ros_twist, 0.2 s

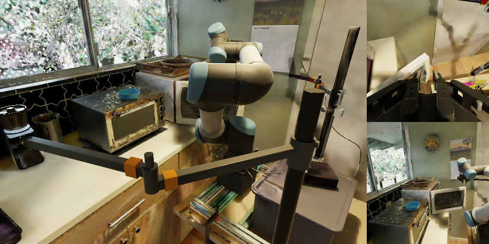R 188 -231 385, -9 -64 -77, -99 14 0, 22. Camera -422 823 642, 63 -65 -42, -72 -69 0

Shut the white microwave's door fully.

twist: {linear: {x: 0.024, y: -0.059, z: -0.252}, angular: {x: 0.00, y: 0.00, z: 0.23}}
gripper: {position: 0.022}
